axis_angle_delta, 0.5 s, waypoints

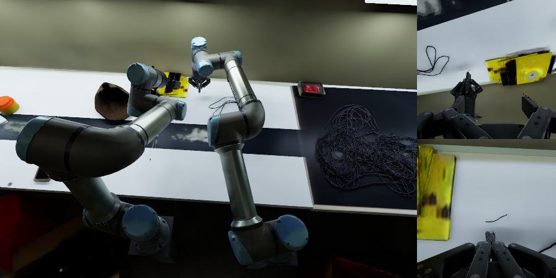R 808 121 55, 0 0 -100, 3 -100 0, 0. L 647 254 258, 66 -18 -73, 26 97 0, 88. Camera -199 31 1067, 55 1 -84, 6 -100 2

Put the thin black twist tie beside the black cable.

right position: 0.7 0.4 -0.7; rotation: 0.01 -0.03 -1.00 25.8; gripper: 0.0
left position: 0.0 0.0 0.0; rotation: -0.11 -0.98 -0.15 0.1
